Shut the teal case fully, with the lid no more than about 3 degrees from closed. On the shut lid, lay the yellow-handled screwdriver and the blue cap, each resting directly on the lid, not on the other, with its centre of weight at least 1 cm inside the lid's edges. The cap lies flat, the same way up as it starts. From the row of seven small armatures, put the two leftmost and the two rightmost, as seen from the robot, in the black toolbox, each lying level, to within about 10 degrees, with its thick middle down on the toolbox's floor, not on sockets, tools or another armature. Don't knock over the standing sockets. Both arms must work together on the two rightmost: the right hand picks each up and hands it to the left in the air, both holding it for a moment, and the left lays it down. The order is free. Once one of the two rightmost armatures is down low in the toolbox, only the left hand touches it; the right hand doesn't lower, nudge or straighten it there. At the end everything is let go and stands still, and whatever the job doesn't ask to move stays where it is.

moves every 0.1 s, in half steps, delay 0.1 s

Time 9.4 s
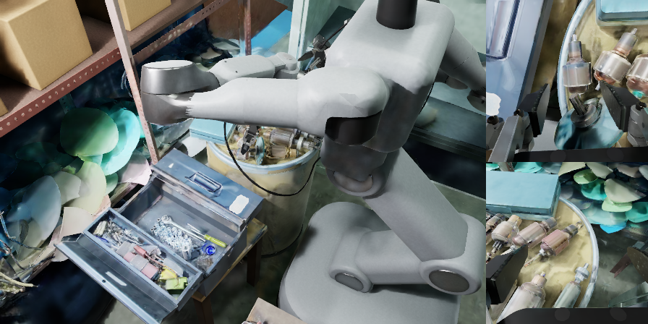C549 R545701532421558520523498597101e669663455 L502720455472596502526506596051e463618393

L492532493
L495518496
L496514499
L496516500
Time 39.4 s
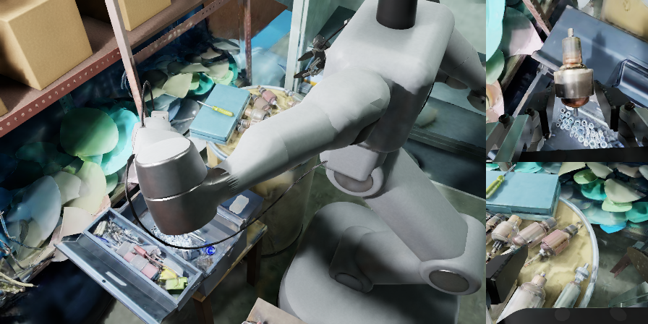C549 R545701532421558520523498597101e669663455 L441720433488588545599513501040e479606327

L442536466499506504490
L446544467499502502490
L459554472
L463562473
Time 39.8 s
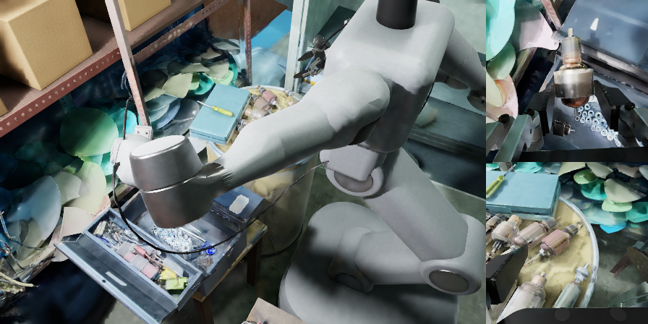C549 R545701532421558520523498597101e669663455 L430727428488588547599515497040e477607330

L475568482
L481572489e485542524
L491574497e487546525
L496572505
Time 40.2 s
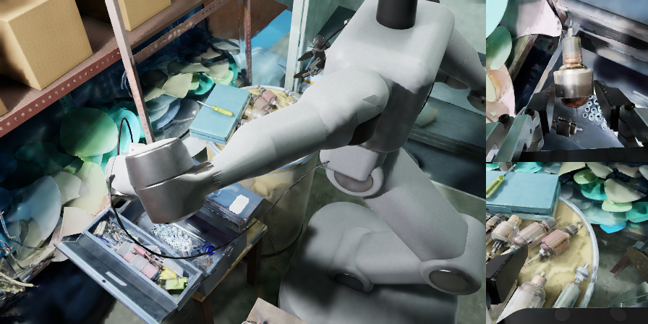C549 R545701532421558520523498597101e669663455 L425740425488588546599515497040e473613335

L501570509
L501570509
L499570508
L501572509
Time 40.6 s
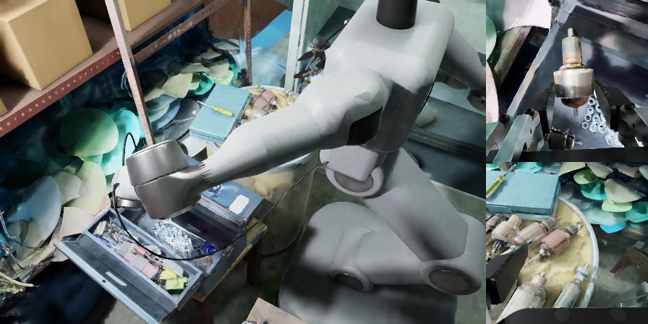C549 R545701532421558520523498597101e669663455 L425752427488588546599515497040e471620341

L501566509e497552526
L501556509e501548520
L499544508
L500524504
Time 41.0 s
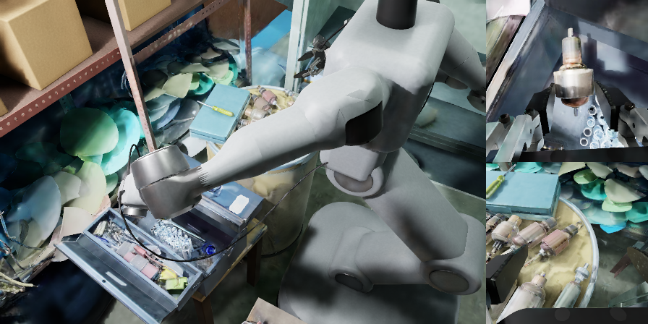C549 R545701532421558520523498597101e669663455 L425765430488588546599515497040e469629348

L499520504
L496520505
L500522506
L500520504
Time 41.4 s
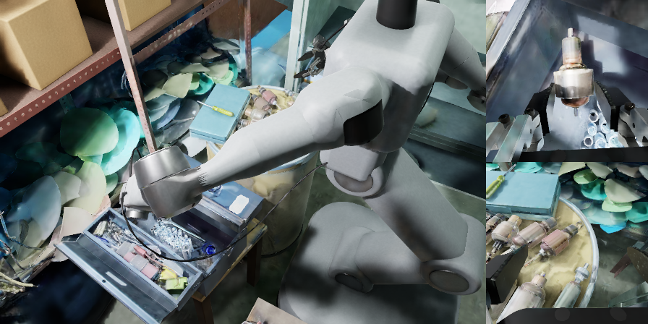C549 R545701532421558520523498597101e669663455 L425769431488588546599515497040e469633350

L499516502
L499514502
L499512504
L500512504
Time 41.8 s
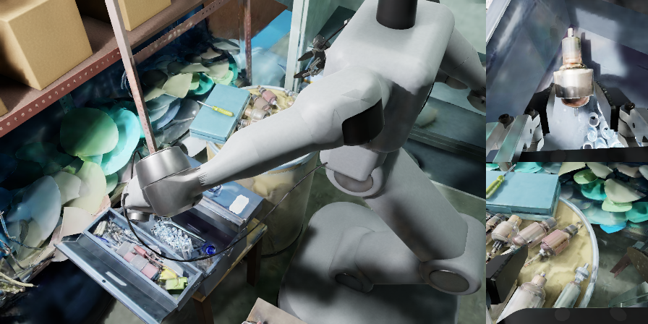C549 R545701532421558520523498597101e669663455 L425772431488588546599515497040e469635352

L500512504
L499508502
hold
hold
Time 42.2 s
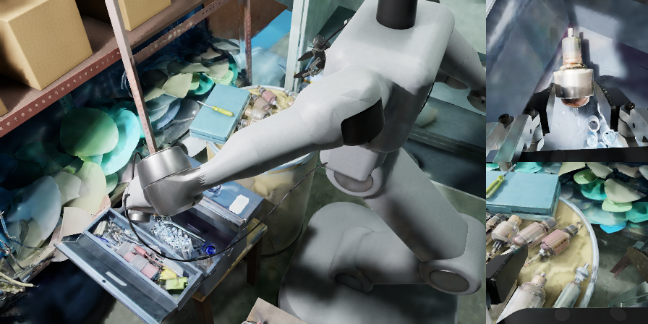C549 R545701532421558520523498597101e669664455 L425774431488588546599515497040e469636354

hold
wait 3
R496504499497508501460 L502500501500500500514
R493508495496516500460 L502500501500500500510
R487508489495516502466e506488485 L500500500500500500507
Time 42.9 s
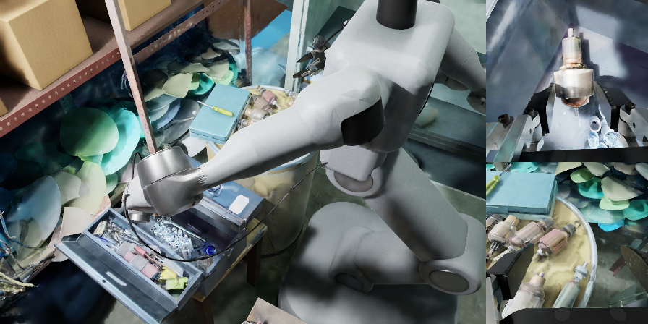C549 R545702533422559523527499596081e668664453 L425774432488588546599515497044e469636353

R485504488495516502485e514480497
R490512486494514500495 L502472490
R488508487493514502500 L502442484
R490504492495510502500e509488503 L497442484
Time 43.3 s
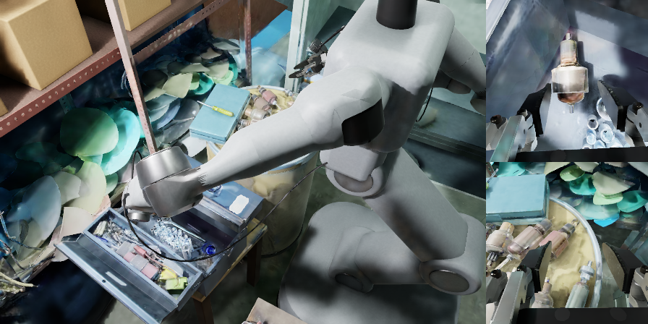C549 R543704532425559530539502592057e669662450 L425770431488588546599515497048e469634351

R490500492497510503500e520480516 L505444481498500499500
R495508490496510499500 L513442471496498499500
R492506488496510500500 L510442472496498499500e518468445
R488504491495512502500e503496503 L523450468495496496500e525476443
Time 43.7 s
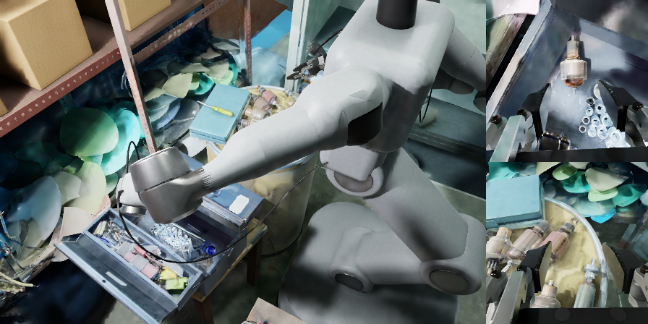C549 R542705531428559535547505588057e669661450 L425759426488589544599515499048e471625342

R486506491495516502500e507494509 L534454461496492494500
R492506488497508501500 L528472472498494495500
R490506488495508502500 L536486477497494497500
R492510493493516502500e496506505 L552496468493492495500
